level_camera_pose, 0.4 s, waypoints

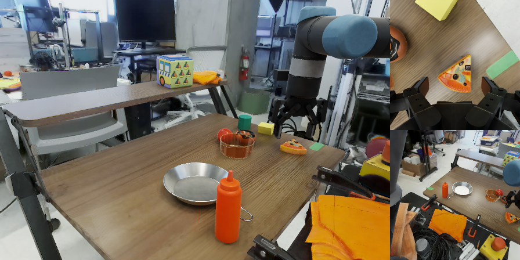R 269 258 642, 0 100 0, 99 0 14, 80. Camera 302, 2 37 93, 100 -4 0
R567564410500600500599500514080

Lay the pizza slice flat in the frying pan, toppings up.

R567571410500600500599500514079
